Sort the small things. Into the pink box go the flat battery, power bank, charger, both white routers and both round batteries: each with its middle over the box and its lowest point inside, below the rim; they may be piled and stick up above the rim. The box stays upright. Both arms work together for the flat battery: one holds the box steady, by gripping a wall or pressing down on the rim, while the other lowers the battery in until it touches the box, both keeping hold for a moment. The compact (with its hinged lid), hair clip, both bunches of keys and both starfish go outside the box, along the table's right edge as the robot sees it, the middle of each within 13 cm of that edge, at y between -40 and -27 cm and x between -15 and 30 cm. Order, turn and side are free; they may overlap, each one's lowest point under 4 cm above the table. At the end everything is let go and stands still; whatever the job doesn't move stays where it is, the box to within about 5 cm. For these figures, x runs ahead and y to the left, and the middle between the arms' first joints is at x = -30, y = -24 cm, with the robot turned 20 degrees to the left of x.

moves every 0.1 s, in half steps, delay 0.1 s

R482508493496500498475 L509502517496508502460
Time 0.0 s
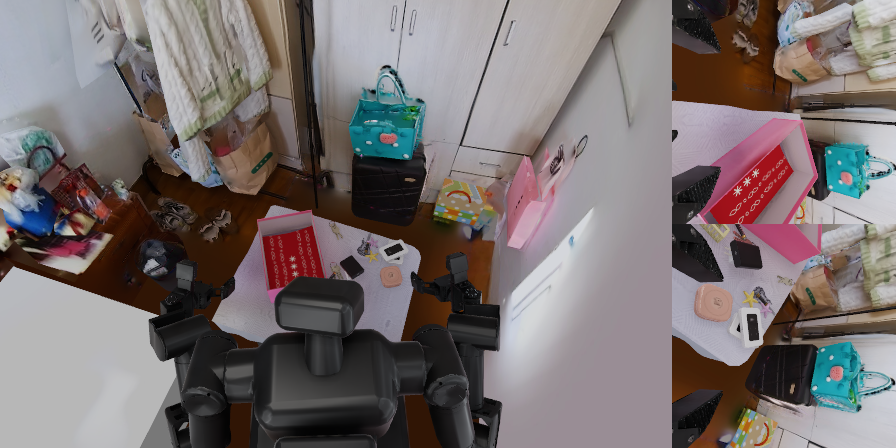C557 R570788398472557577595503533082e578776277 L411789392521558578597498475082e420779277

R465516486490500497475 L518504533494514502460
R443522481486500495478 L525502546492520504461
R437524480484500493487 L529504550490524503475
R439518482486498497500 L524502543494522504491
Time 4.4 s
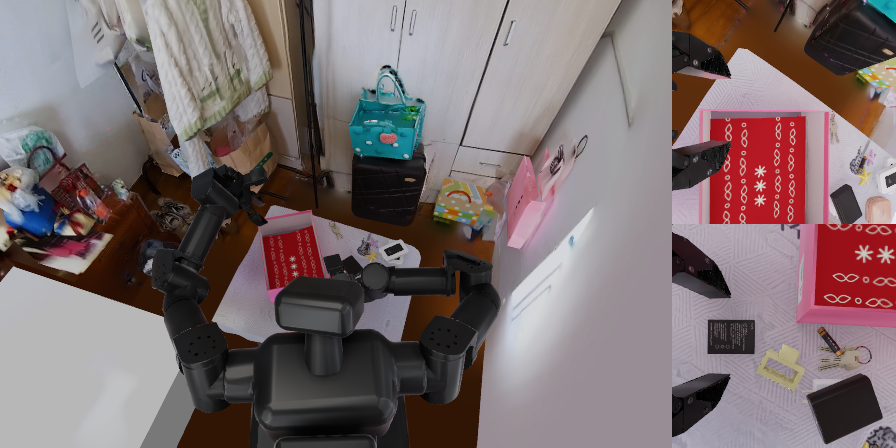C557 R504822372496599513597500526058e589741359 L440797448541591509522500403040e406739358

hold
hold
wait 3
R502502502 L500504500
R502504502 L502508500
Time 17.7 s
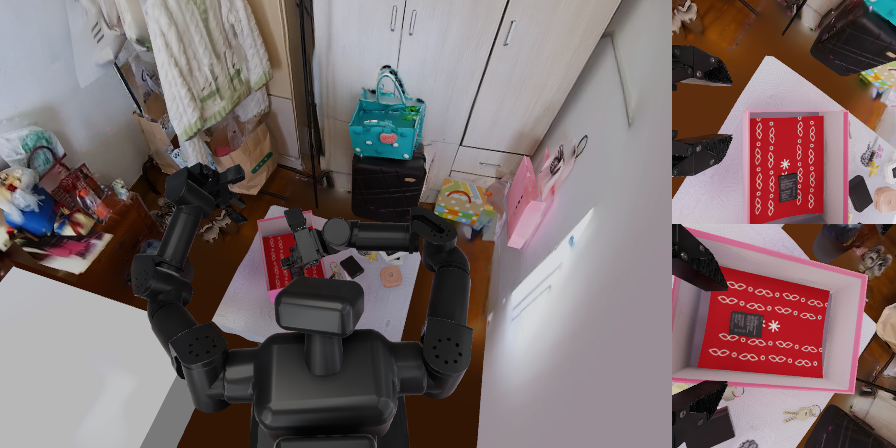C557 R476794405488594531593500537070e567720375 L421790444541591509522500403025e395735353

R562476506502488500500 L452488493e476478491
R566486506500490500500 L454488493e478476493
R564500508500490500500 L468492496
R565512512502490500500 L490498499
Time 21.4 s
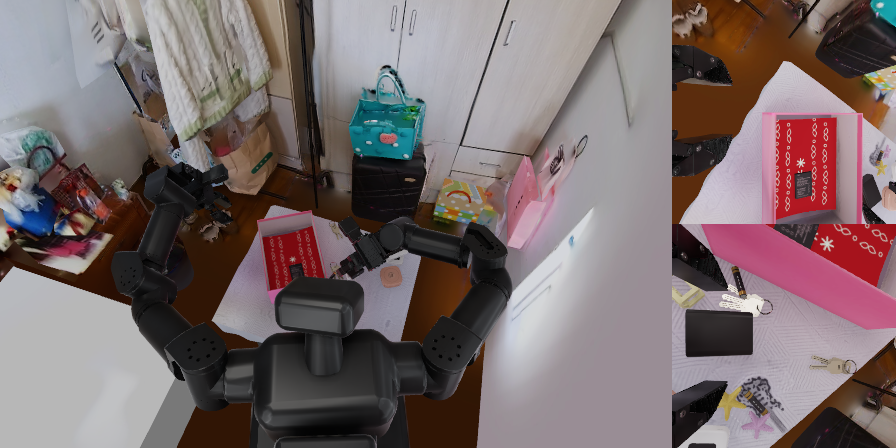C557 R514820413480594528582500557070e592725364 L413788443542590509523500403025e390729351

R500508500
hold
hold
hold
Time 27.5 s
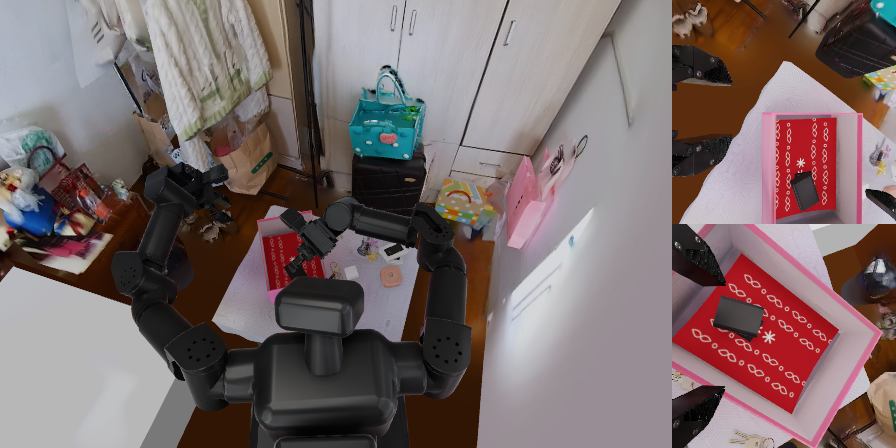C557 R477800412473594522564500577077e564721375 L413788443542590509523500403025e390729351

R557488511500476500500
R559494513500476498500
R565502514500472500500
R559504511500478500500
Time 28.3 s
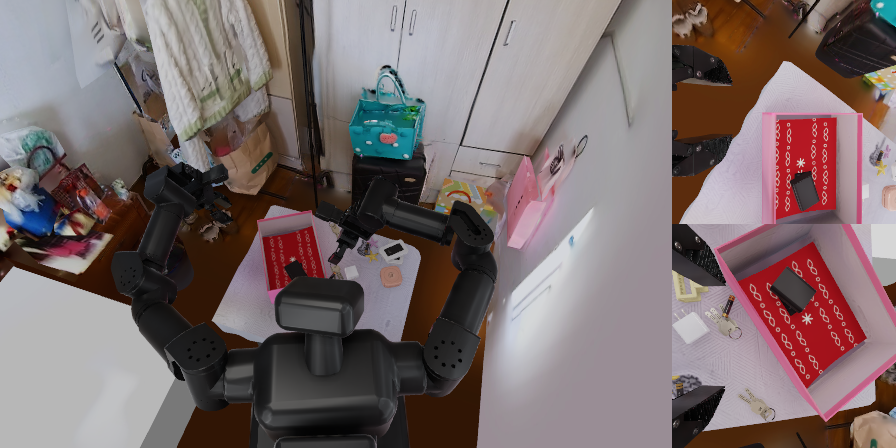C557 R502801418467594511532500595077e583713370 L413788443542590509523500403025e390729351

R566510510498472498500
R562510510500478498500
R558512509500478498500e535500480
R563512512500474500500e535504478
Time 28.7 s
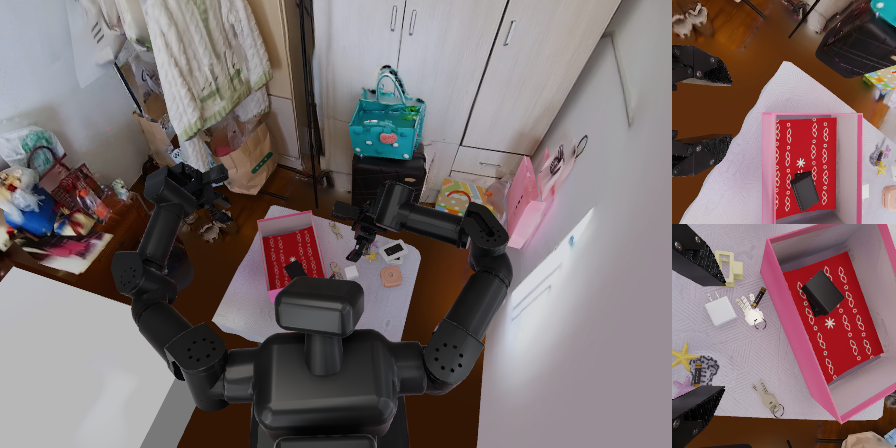C557 R513802421466594505513499599077e590710367 L413788443542590509523500403025e390729351

R558512507498480500500
R564512510498480498500
R565508516500474500500
R565510516500478500500
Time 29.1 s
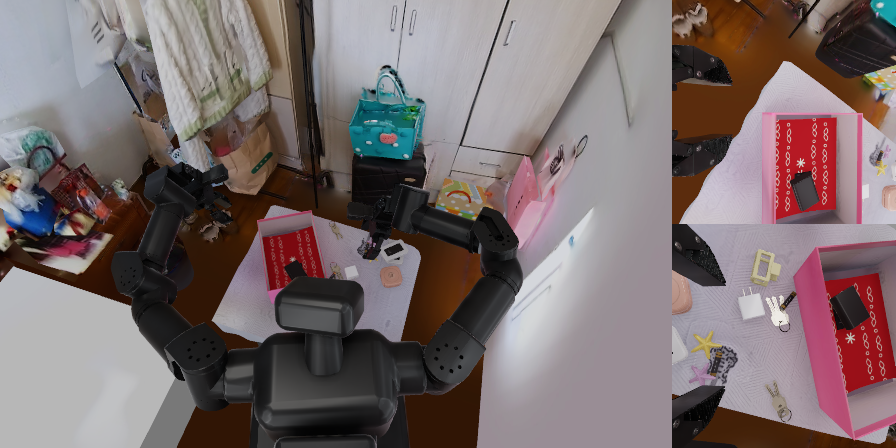C557 R525803423466594498494500600077e595711363 L413788443542590509523500403025e390729351

R565512514500480498500
R567512516500476500500
R569512516500478500500
R569516516500480498500
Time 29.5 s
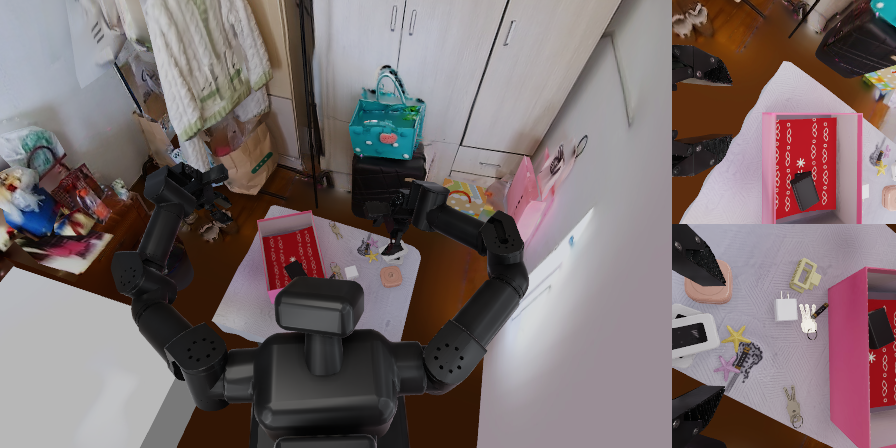C557 R538805426467594492477500597077e598712361 L413788443542590509523500403025e390729351

R563516514500482498500e502528496
R557516513500486500500e498528498
R539512510498488502500
R529518510500490500500
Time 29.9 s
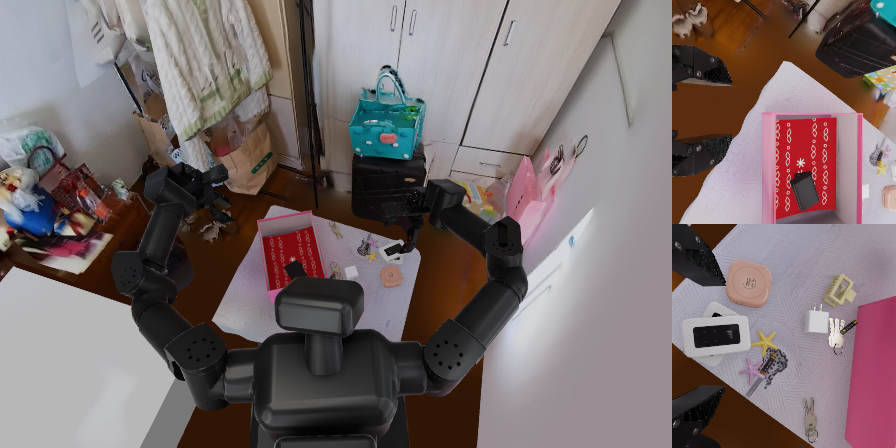C557 R549808428468594488464500593077e598716361 L413788443542590509523500403025e390729351

R516524505500492500500
R512524501
R508518500500496500500
R508516500
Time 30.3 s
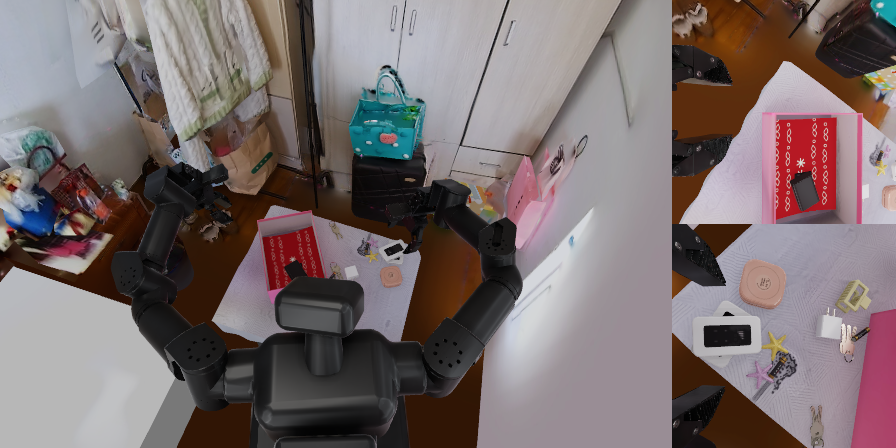C557 R552811429469594486460500592077e596718362 L413788443542590509523500403025e390729351

R506514500500496500500
R506514502
R506514500500496498500
R508514500
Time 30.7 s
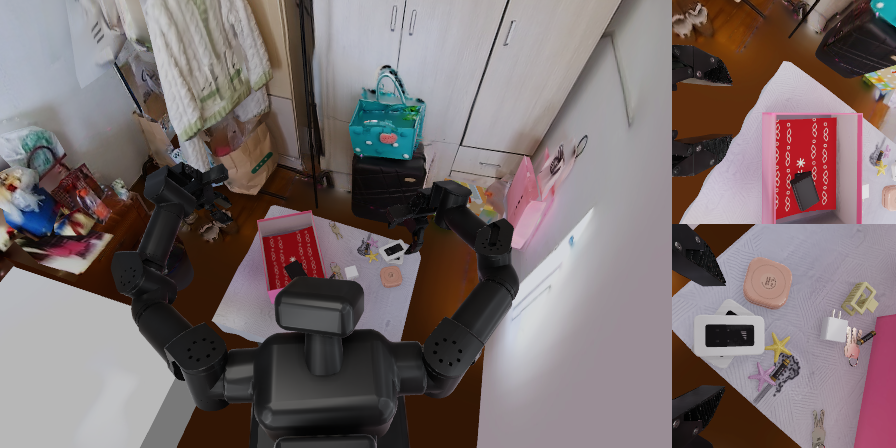C557 R553814429469594486457499591077e595720363 L413788443542590509523500403025e390729351

R504508498
R502504498
hold
hold
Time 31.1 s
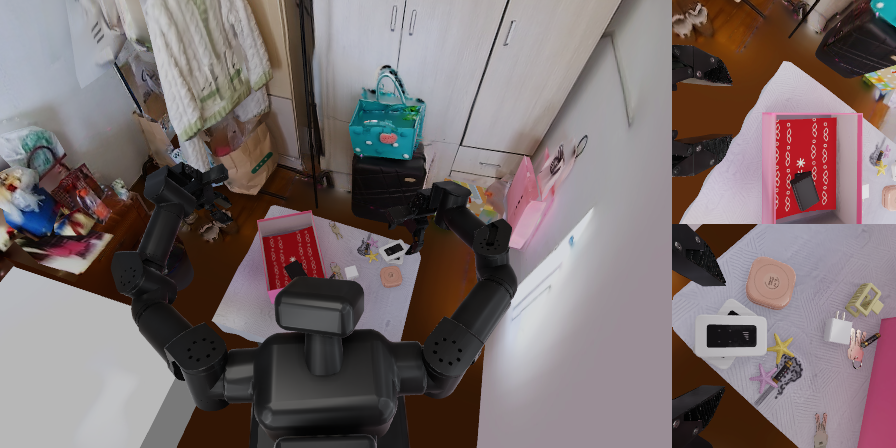C557 R553815429470594486457500590077e594721363 L413788443542590509523500403025e390729351

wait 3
R498516498
R494528498498500502500
R494522498
R496518498
R494516500
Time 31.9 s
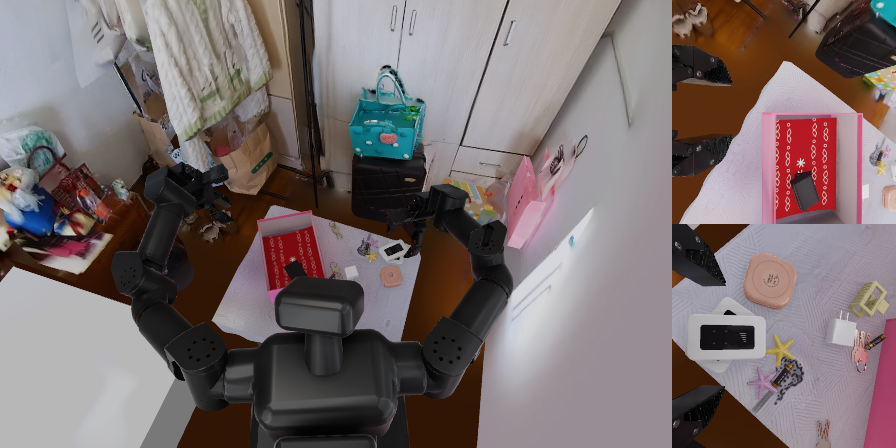C557 R552819429469594485457500590077e592723364 L413788443542590509523500403025e390729351

R492518498
R494514498
R498508500
R498508500
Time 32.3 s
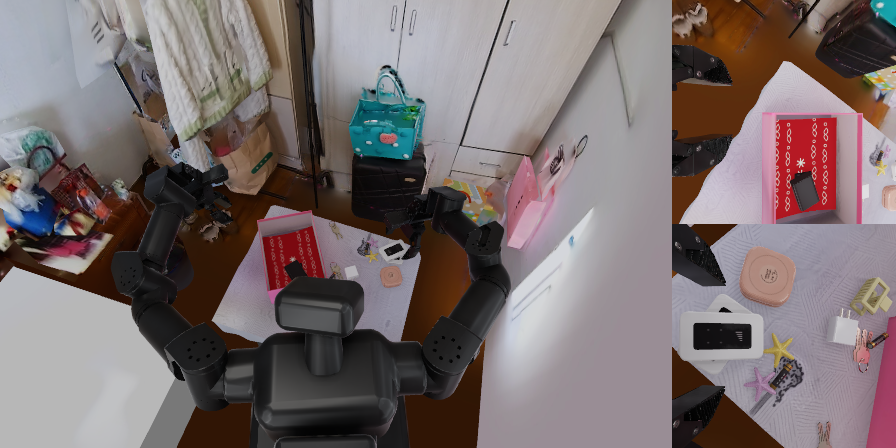C557 R551822428469594485457500590077e591725364 L413788443542590509523500403025e390729351

R496512500
R494514498
R496512498
R498506498
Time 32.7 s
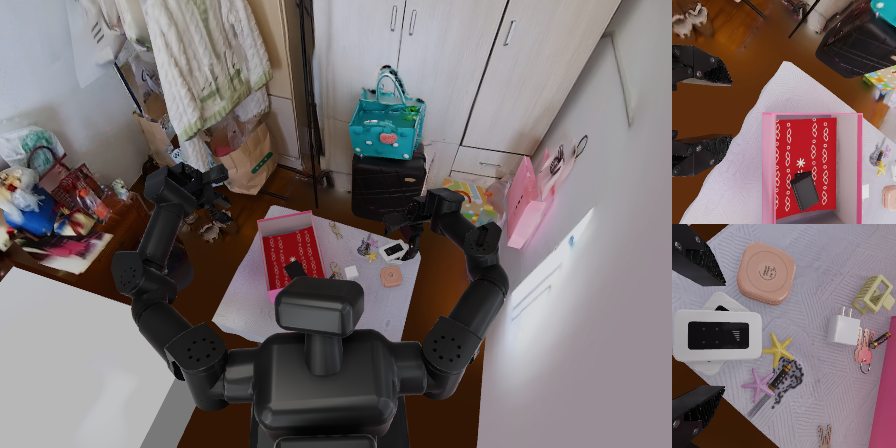C557 R550824428469594485457500590077e591725364 L413788443542590509523500403025e390729351

hold
hold
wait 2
R502500502500502500460
R502500502500502500460
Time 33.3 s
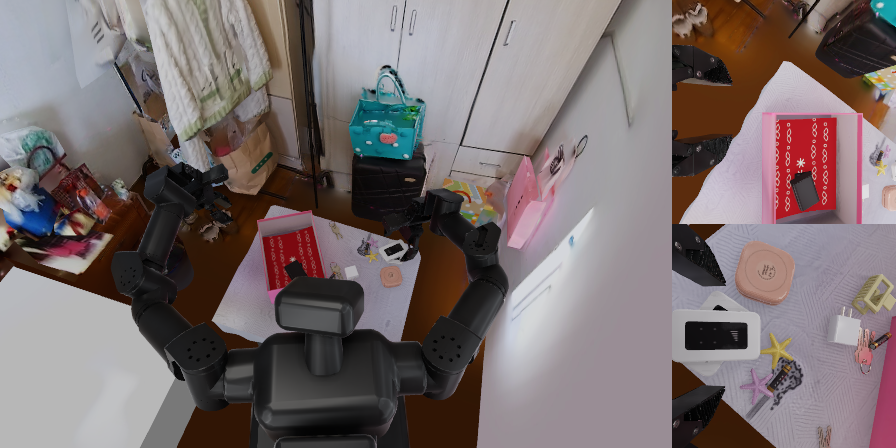C557 R550824428469594485457500590074e590726364 L413788443542590509523500403025e390729351

R500500500500500500460
R500498500500500500460
R500498500500500500460
R500500500500500500460
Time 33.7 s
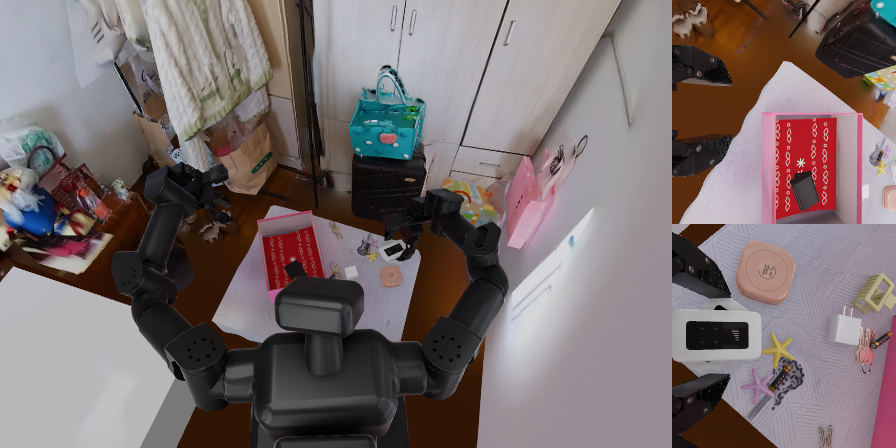C557 R550824428469594485457500590058e591725364 L413788443542590509523500403025e390729351

R498480500502500500460
R498460500
R488432501
R478418499
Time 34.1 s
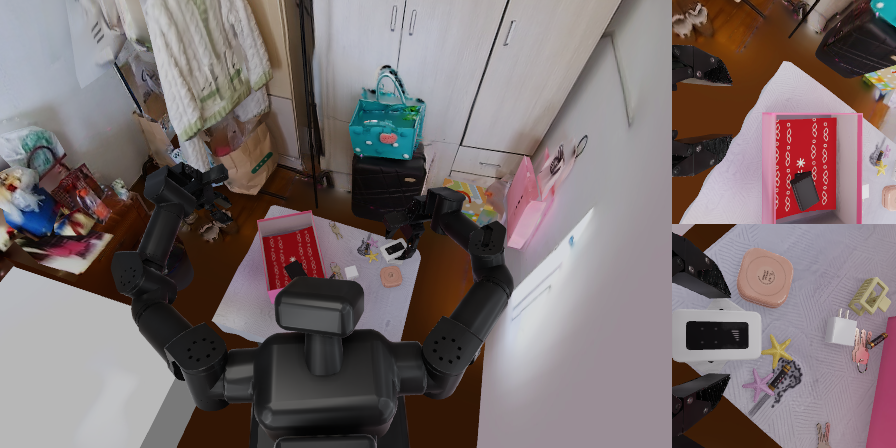C557 R551818427470594485458501591058e594721363 L413788443542590509523500403025e390729351

R446416493502494502490
R423424486502492502490
R415446481500492502490
R423466484500494502490e490498507
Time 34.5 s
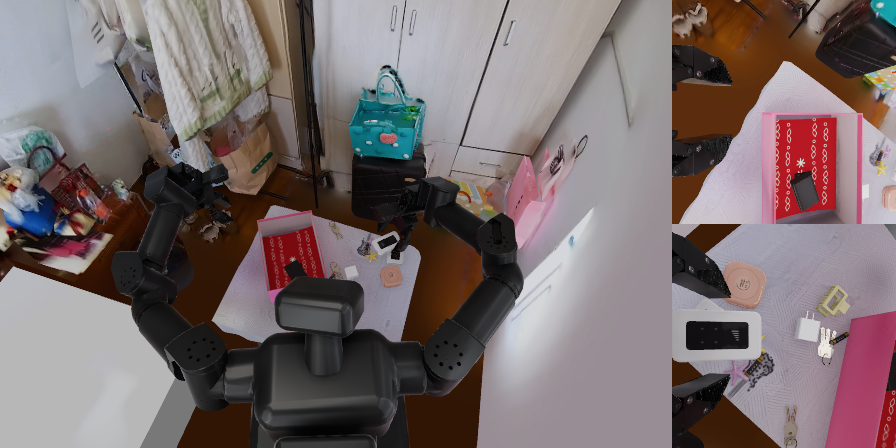C557 R539804425470594485455500589058e595715363 L413788443542590509523500403025e390729351

R427478482500494502490e488506507
R425482482500494502490
R425484482500494502490
R425486482502494502490
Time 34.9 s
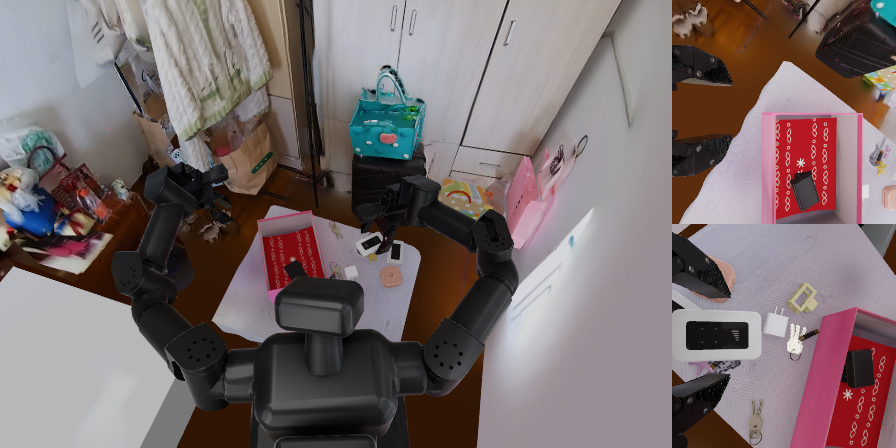C557 R525801421470594483452500588058e592714365 L413788443542590509523500403025e390729351

R427484484
R425484482500494500490
R425484484500494500490
R427484484500494502490e465510516
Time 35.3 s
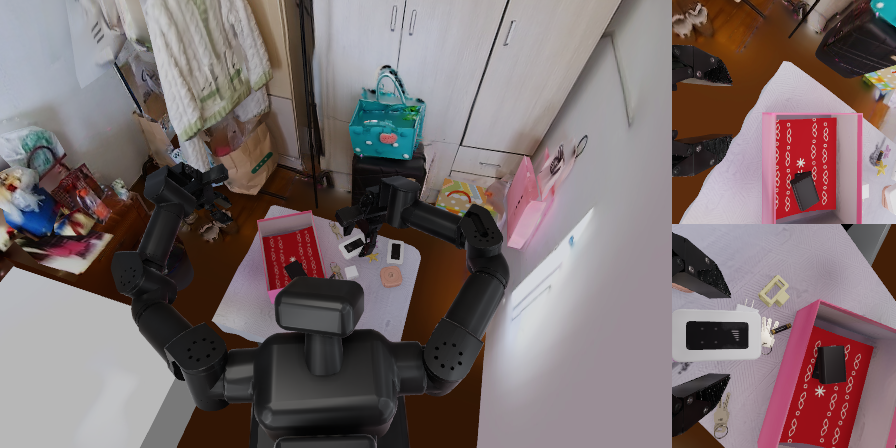C557 R510799417471594483449500586058e586714369 L413788443542590509523500403025e390729351

R427484484500494502490e465512514
R425488482
R425488480500494502490
R427488482500494502490
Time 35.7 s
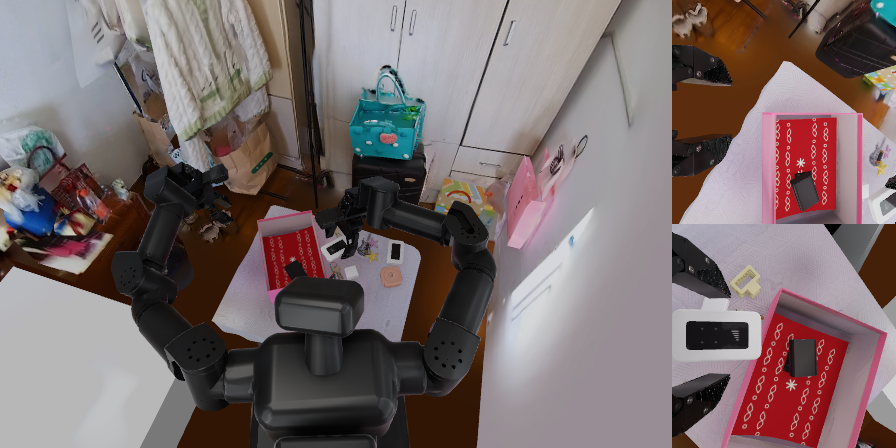C557 R496797414472594482446500584058e577715372 L413788443542590509523500403025e390729351

R429488482
R429494484500496500490
R429498484500494500490
R429500484
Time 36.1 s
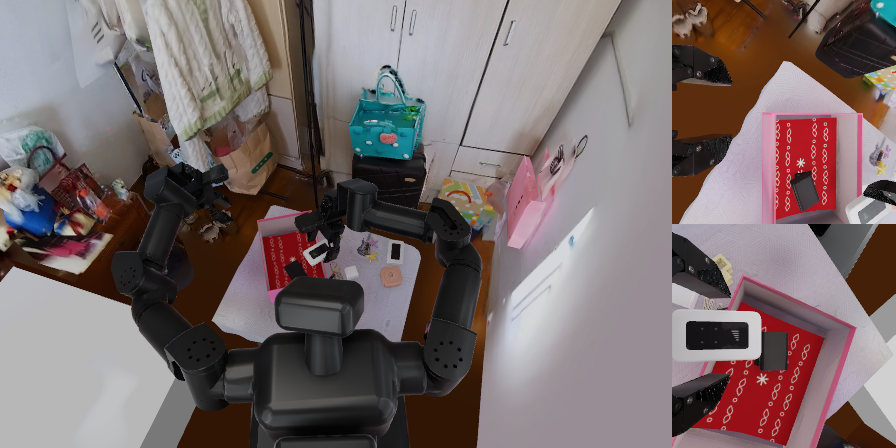C557 R481796410473594481443500582058e568716375 L413788443542590509523500403025e390729351

R435516486500496502490e450528505
R437532486e448538501
R443540483498498502490
R461544490500496500490
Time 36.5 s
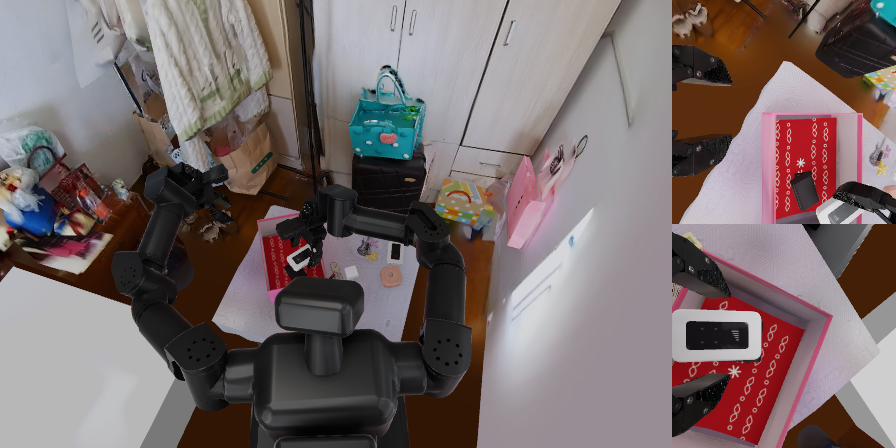C557 R469801407472594480441500581058e558721376 L413788443542590509523500403025e390729351

R478548497
R488546497
R490536497498498500490
R494518498
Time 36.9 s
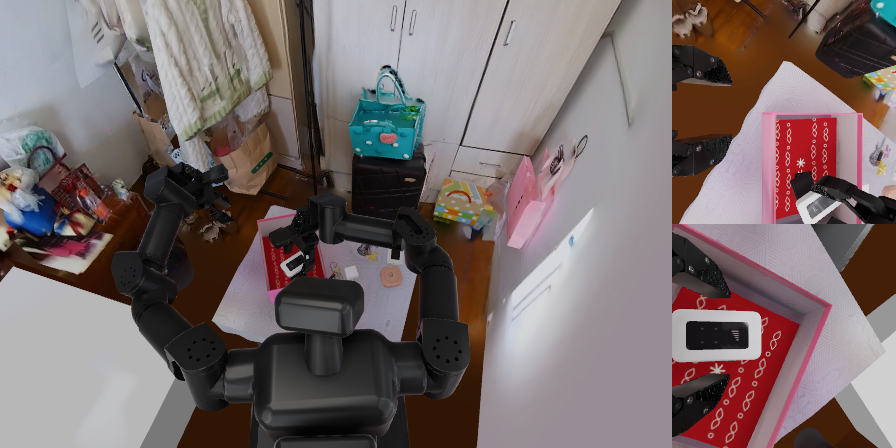C557 R465810407473594480439500579058e552725375 L413788443542590509523500403025e390729351

R498516500e498520496
R500518500e500522494
R496518496
R496512498
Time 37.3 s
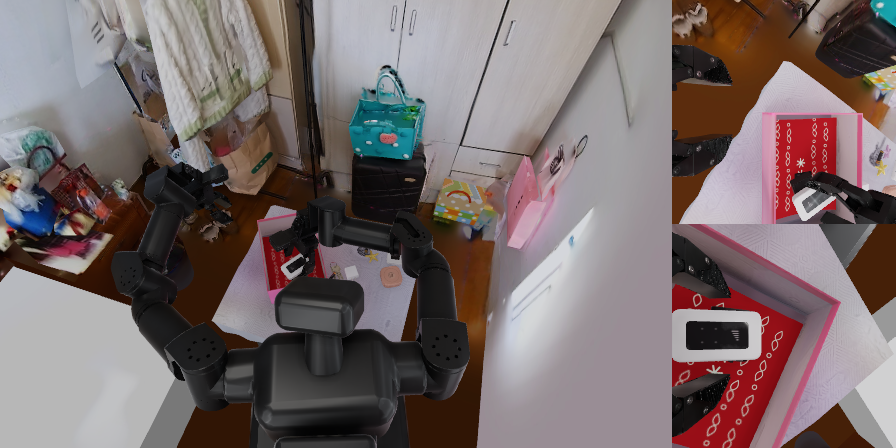C557 R465814406474594479439500579058e551729375 L413788443542590509523500403025e390729351

R496510500
R498512500
R498512500
R498512500
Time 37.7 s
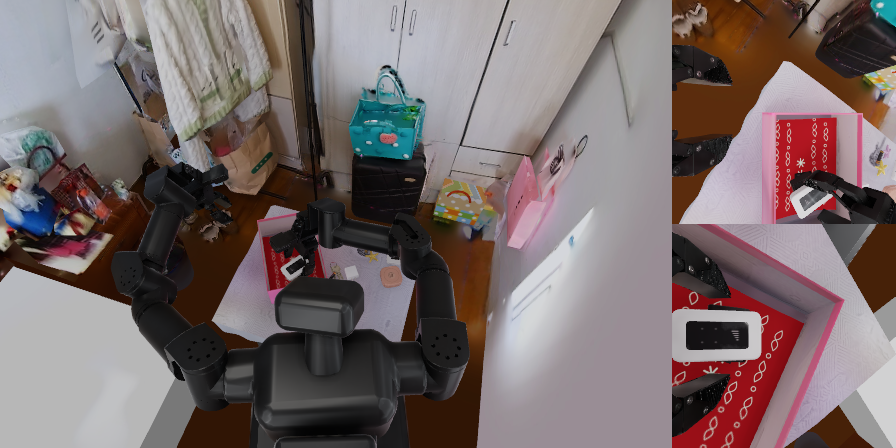C557 R465816407473594479439500579058e551730374 L413788443542590509523500403025e390729351

R498506500
hold
hold
hold
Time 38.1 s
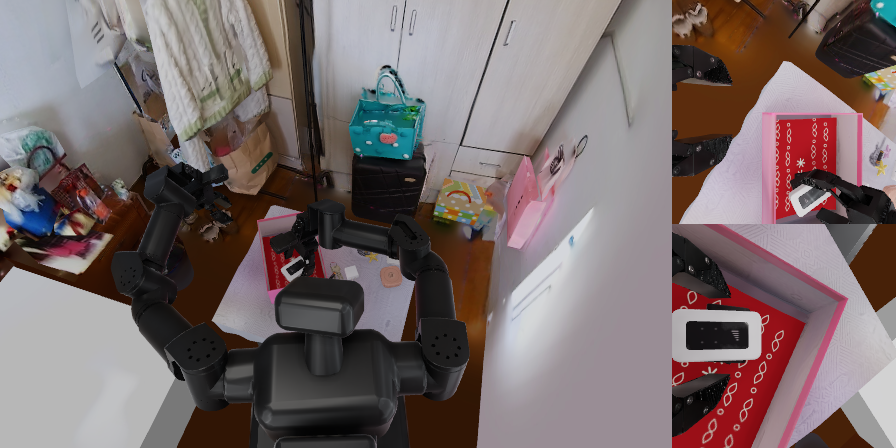C557 R465817406473594479439500579058e550731374 L413788443542590509523500403025e390729351

R498500500500500502516
R498498500500500502516
R500498500500500500514
R498498500500500500508
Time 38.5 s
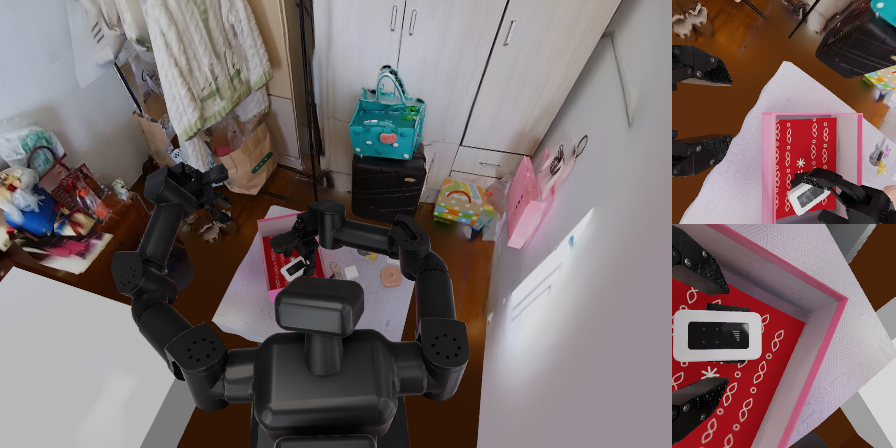C557 R465817407473594479439500579070e550731374 L413788443542590509523500403025e390729351

hold
hold
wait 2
R500478500
R500458500500504500500
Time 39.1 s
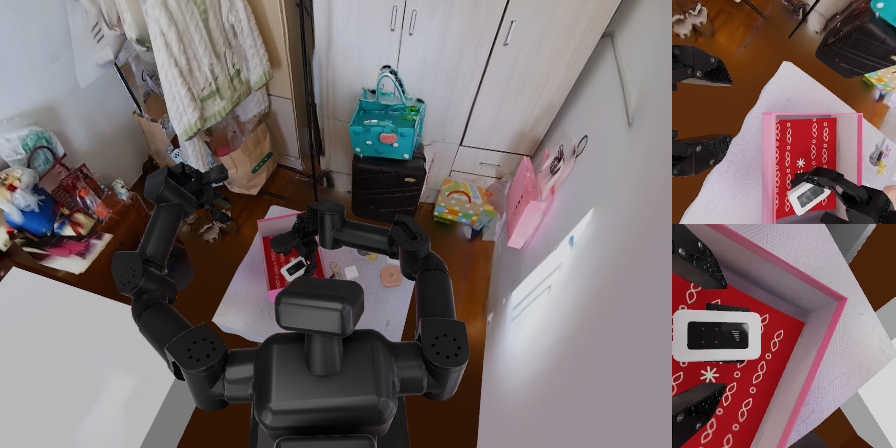C557 R465816406473594479439500579073e552729374 L413788443542590509523500403025e390729351

R506438504500520500500
R514430505500532500500
R530438508502536502500
R542452508502536502500
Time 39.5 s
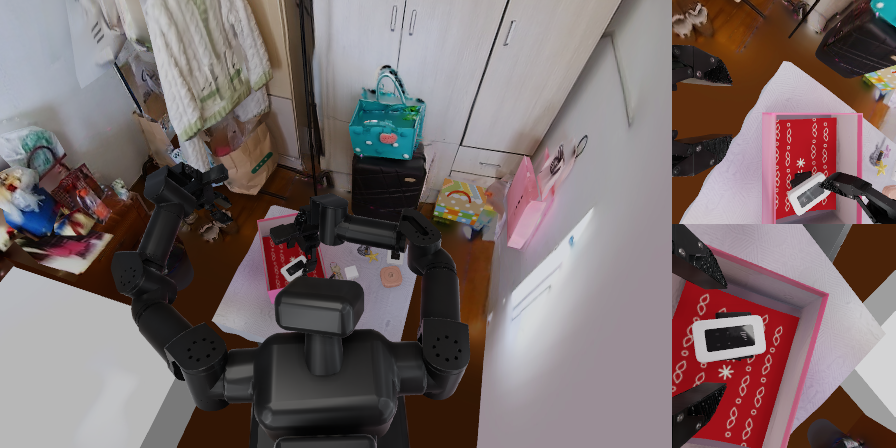C557 R468804408469594485456500590073e558726375 L413788443542590509523500403025e390729351

R552470509500536500500
R552480509500536500500e549518487
R554492509500536502500e547528485
R552500507500536502500
